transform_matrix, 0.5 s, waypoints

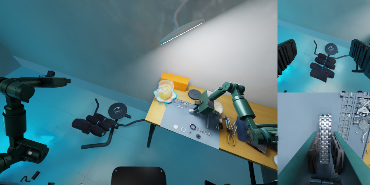R 538 -426 48, 7 22 -97, 96 -29 0, 17. L 551 448 340, 74 -2 -67, -3 -100 0, 80. Base. Camera 59 1 830, 64 0 -77, 0 -100 0
right matrix: 0.285 0.956 0.070 0.538 0.930 -0.294 0.222 -0.426 0.233 0.001 -0.972 0.048; gripper: 0.017
left matrix: 0.671 -0.027 0.741 0.551 -0.021 -1.000 -0.017 0.448 0.741 -0.004 -0.671 0.340; gripper: 0.080
base: 0.000 0.000 0.000

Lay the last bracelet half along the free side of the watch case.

right matrix: 0.294 0.953 0.065 0.518 0.927 -0.301 0.222 -0.391 0.231 -0.005 -0.973 0.048; gripper: 0.001
left matrix: 0.672 -0.029 0.740 0.551 -0.025 -1.000 -0.016 0.449 0.740 -0.008 -0.673 0.340
base: 0.000 0.000 -0.001
